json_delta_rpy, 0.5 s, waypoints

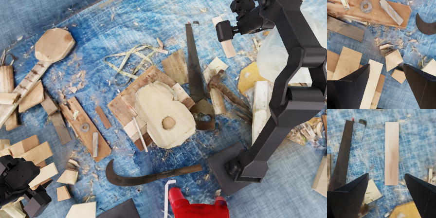R 448 -458 119, 32 -5 -95, -17 -98 -1, 59. L 278 348 134, 9 -24 -97, -92 -38 1, 56. Camera 203 -36 719, 16 -9 -98, -45 -90 0

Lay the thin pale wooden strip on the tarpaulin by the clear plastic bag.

{"done": true}
